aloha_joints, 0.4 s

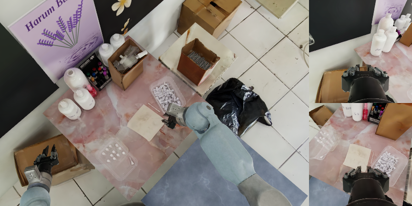R joints -113 3 73 96 40 -34 -47, 436 -457 102, 34 26 -90, 70 -71 6, 21. L joints 26 -61 21 -116 -87 41 -70, 535 38 105, 71 -17 -68, -22 -97 0, 25. Camera 213 -298 1233, 26 -13 -96, -44 -90 0
[0.449, -1.058, 0.369, -2.018, -1.517, 0.723, -1.229, 0.25, -1.973, 0.057, 1.274, 1.683, 0.694, -0.600, -0.829, 0.21]

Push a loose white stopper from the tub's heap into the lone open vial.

[0.319, -1.252, 0.458, -1.832, -1.622, 0.655, -1.411, 0.25, -2.035, -0.182, 1.222, 1.481, 0.706, -0.505, -0.940, 0.20]
